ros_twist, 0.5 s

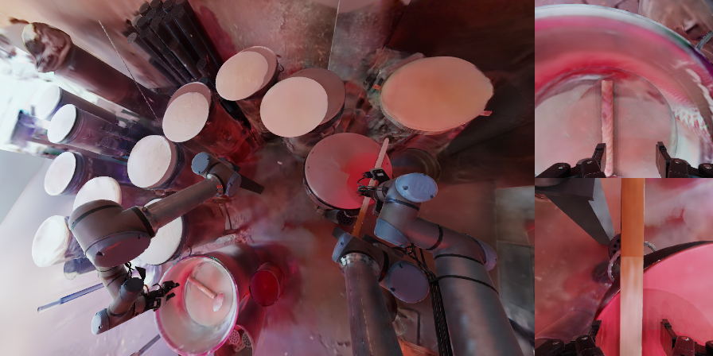R 234 -300 830, 1 0 -100, -12 99 0, 61. L -709 338 788, 1 -18 -98, 99 10 0, 53. Camera 46 -82 1595, 6 30 -95, 48 -84 -24

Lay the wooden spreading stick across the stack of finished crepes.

right_twist: {linear: {x: 0.000, y: -0.001, z: 0.000}, angular: {x: 0.00, y: 0.00, z: 0.00}}
right_gripper: {position: 0.021}
left_twist: {linear: {x: 0.000, y: 0.000, z: 0.000}, angular: {x: 0.00, y: 0.00, z: 0.00}}
left_gripper: {position: 0.052}
